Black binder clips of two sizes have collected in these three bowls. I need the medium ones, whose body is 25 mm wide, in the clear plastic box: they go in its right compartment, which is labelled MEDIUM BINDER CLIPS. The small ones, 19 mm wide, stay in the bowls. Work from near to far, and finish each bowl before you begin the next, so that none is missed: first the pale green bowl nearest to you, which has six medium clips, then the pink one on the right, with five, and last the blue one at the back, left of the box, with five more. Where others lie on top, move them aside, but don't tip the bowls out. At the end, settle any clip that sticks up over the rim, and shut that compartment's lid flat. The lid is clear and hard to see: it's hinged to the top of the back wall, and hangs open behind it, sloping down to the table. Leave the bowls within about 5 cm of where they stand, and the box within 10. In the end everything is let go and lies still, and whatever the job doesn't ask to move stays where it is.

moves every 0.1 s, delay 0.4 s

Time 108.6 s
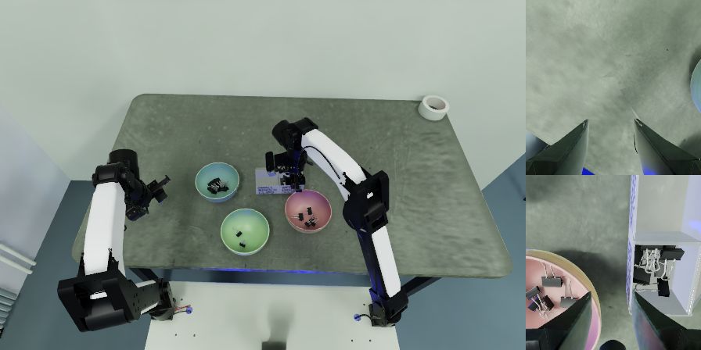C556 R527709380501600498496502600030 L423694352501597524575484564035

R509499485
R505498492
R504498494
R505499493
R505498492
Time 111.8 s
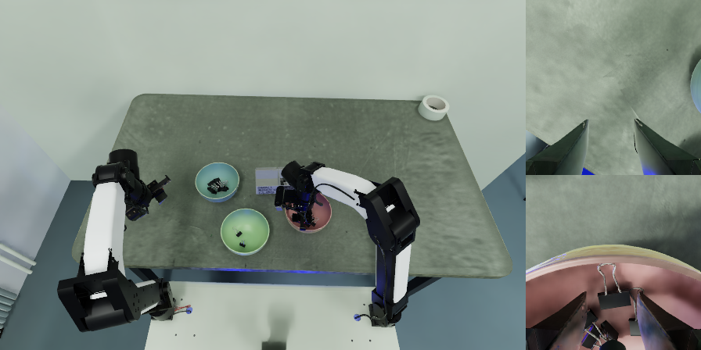C556 R533729362501600500515500599037 L423694352501597524575484564035

R500501501500500500476
R500501501500500500476
R501492501
R502482501
R508469498
R514461496
R521457495
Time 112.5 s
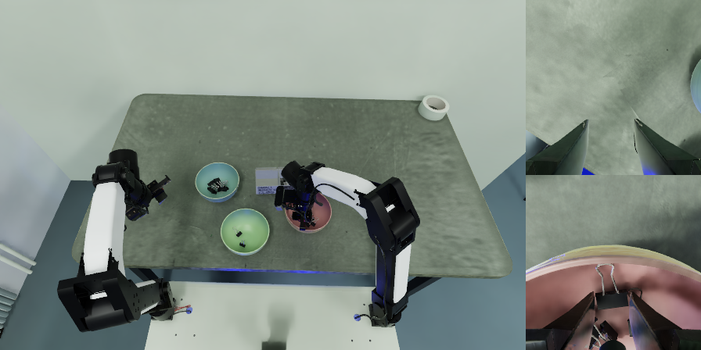C556 R533729363500600500515500599025 L423694352501597524575484564035

R524456494
R517472494
R507490495
R502500497
R501500498
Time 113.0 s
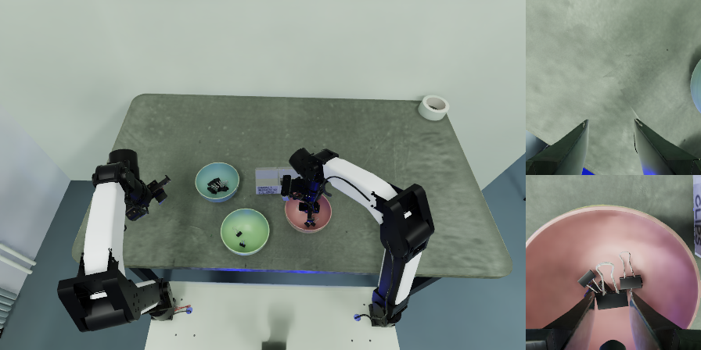C556 R539711363499600501517499599025 L423694352501597524575484564035

R501499498
R501499498
hold
R497498512501500500490
R493497525503501501490
R491498533504502501490
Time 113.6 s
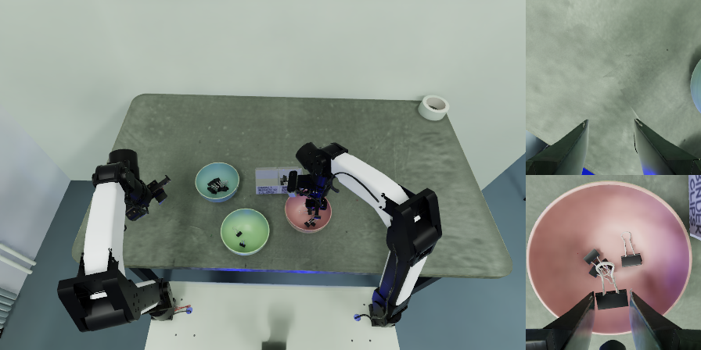C556 R540708362500600500516500599025 L423694352501597524575484564035

R491498533505501500490
R491499532505501500490
R491499532505502500490
R492500533505502500490
R492501533506503500490
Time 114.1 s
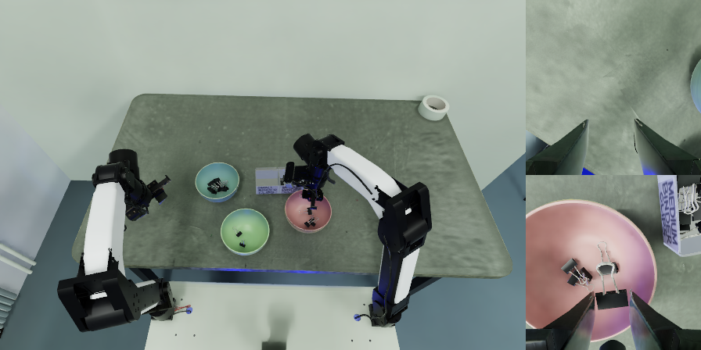C556 R537707373499600504517496598025 L423694352501597524575484564035

R492502532506503500490
R491503533506503501490
R492511529505503501490
R494519525504503501490
R496525514503502500490
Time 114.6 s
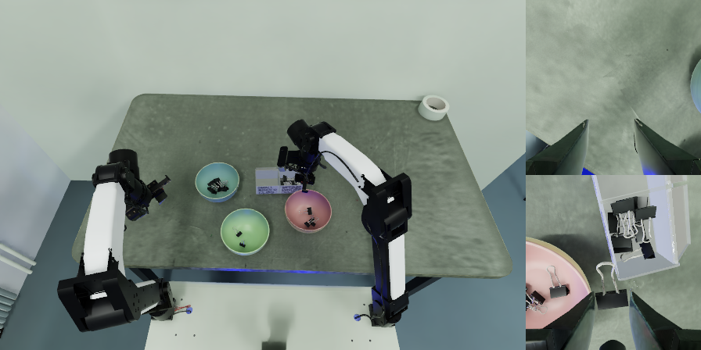C556 R533707388499599513519487597025 L423694352501597524575484564035

R499528506
R499523503
R498517504
R498509504502501501514
R499505503501501501506
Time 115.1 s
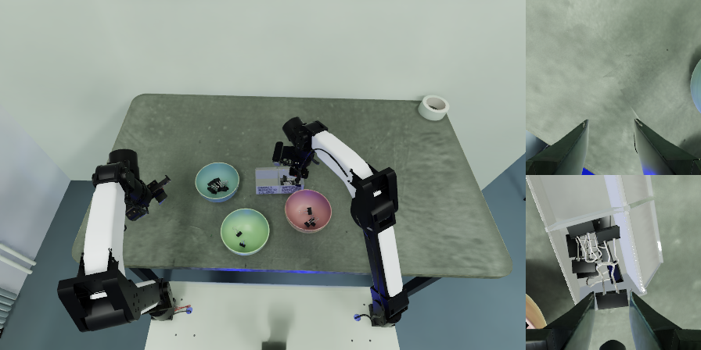C556 R531716396500599517521483596025 L423694352501597524575484564035

R499502503
R499501502
R499501502
R499501502
R499501502
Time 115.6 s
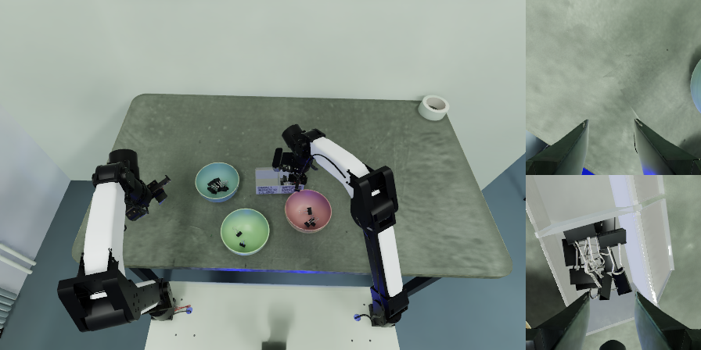C556 R531720396499598518521482596031 L423694352501597524575484564035

R500485500500498500500
R500469498499496499500
R505466487497491498500
R509472475496488497500
R512486467496488497500
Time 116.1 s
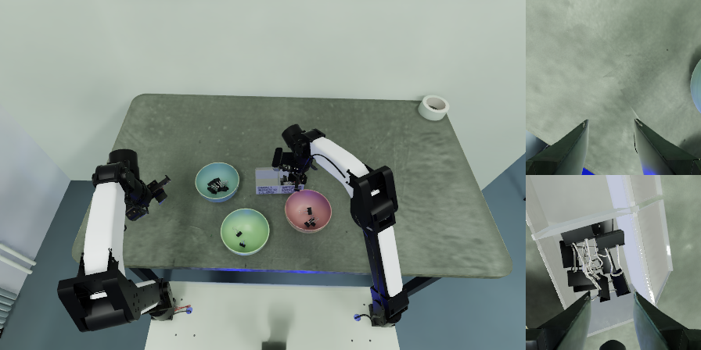C556 R531719397499598519522482596031 L423694352501597524575484564035

R512495464496489498500
R510500465497490499500
R509500467498491500500
R504499481500494500500
R504499483500494500505
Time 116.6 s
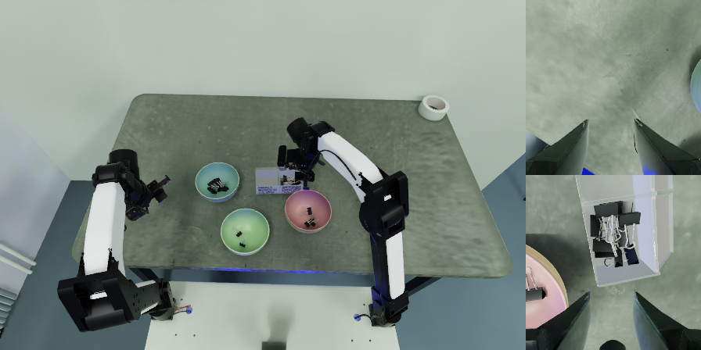C556 R535708387500599514508486599031 L423694352501597524575484564035

R505501481499494500505
R506499479499494500500
R503499487500495500500
R502499489500496500500
R502500489499496500500
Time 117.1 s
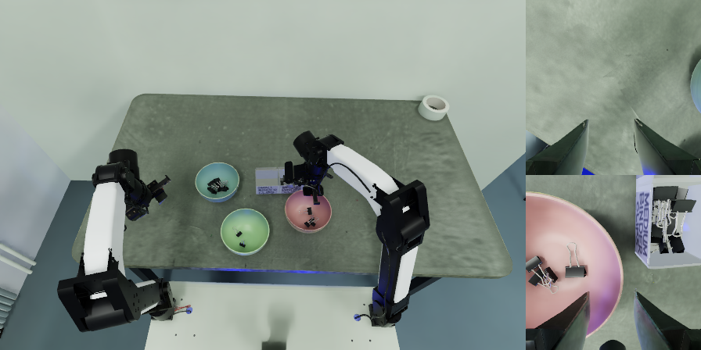C556 R539709375500599512499488599035 L423694352501597524575484564035

R502499489499496500500
R502499490499496500500
R501499491499497500500
R501499491500497500500
R501499491500497501500
